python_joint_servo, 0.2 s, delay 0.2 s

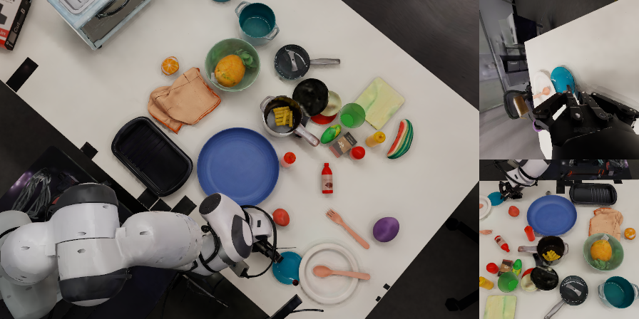R joints -27 32 -18 -123 -103 157 58, 394 -470 19, 1 -71 -70, 1 70 -71, 15. Camera 415 -299 1410, 9 8 -99, 66 -75 0
arm.servo_j([-0.467, 0.559, -0.323, -2.139, -1.805, 2.735, 1.013])
arm.gripper.move(0.015)

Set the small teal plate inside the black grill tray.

arm.servo_j([-0.470, 0.567, -0.321, -2.138, -1.804, 2.740, 1.009])
arm.gripper.move(0.000)
